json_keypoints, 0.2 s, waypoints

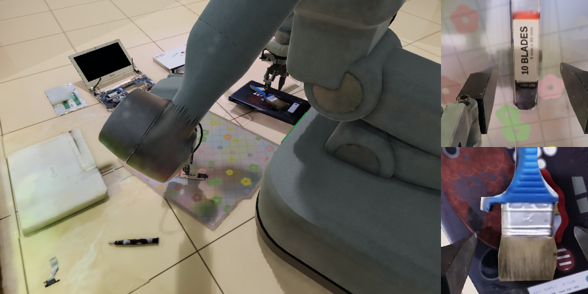R 238 -265 104, 0 12 -99, -23 -97 -12, 76. L 285 198 52, 0 -1 -100, 48 -88 1, 47. Camera -158 628 775, 41 -56 -72, -81 -59 0
{"right": {"points": [238.8, -279.7, 223.0, 249.3, -218.8, 109.6, 227.7, -311.2, 98.2]}, "left": {"points": [285.2, 199.4, 171.6, 301.1, 169.0, 51.8, 269.2, 227.9, 51.4]}}

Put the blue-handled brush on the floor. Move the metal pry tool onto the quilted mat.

{"right": {"points": [236.2, -280.2, 210.3, 246.6, -219.4, 96.9, 225.2, -311.6, 85.6]}, "left": {"points": [284.0, 198.2, 159.2, 299.3, 168.3, 39.1, 268.0, 228.0, 39.2]}}
